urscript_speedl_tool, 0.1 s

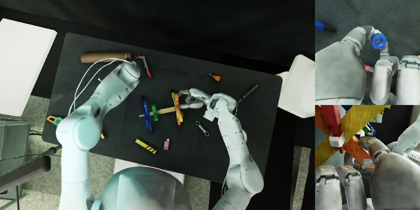R 91 1175 56, -89 22 -40, 15 -68 -72, 23, tips -48 -80 197, -46 -112 198, -27 -79 96, -7 -82 91, 12 -87 82. L -146 1230 184, -39 88 -28, 13 35 93, 20, tips -49 80 193, -49 112 194, -26 78 96, -7 82 92, 11 86 82. Camera 1287, 0 100 4, 100 0 0

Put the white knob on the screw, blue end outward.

speedl(in_tool([0.000, 0.000, 0.000, 0.00, 0.00, 0.00]), a=5) # right
rq_move(255) # right
set_thumb([0.000, 0.000, 0.000]) # right
set_index([0.000, 0.000, 0.000]) # right
set_middle([0.000, 0.000, 0.000]) # right
set_ring([0.000, 0.000, 0.000]) # right
set_little([0.000, 0.000, 0.000]) # right
speedl(in_tool([0.003, -0.050, 0.009, 0.26, -0.21, -0.19]), a=5) # left
rq_move(255) # left
set_thumb([0.000, 0.000, 0.000]) # left
set_index([0.000, 0.000, 0.000]) # left
set_middle([0.000, 0.000, 0.000]) # left
set_ring([0.000, 0.000, 0.000]) # left
set_little([0.000, 0.000, 0.000]) # left
